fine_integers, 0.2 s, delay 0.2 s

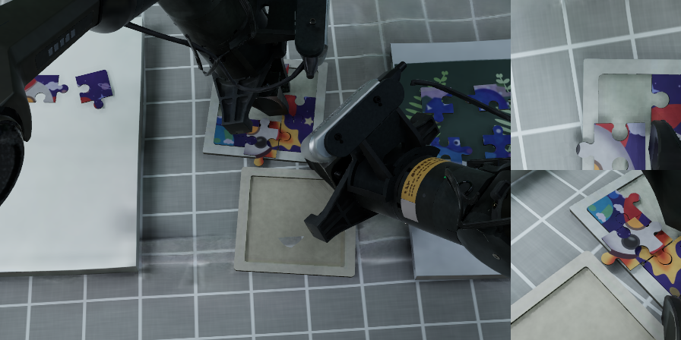R 319 -28 16, 54 55 -64, 71 -70 -1, 0. L 381 12 26, -2 -38 -93, -100 9 -2, 16. Camera -25 19 711, 43 2 -90, 1 -100 -2
31858,-2842,1637,-23775,-9929,-11131,0,38147,1198,2620,19129,-21007,3917,1630

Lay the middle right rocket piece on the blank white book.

31869,-2820,1616,-23774,-9934,-11130,0,37843,1291,1540,19176,-20987,3743,1496
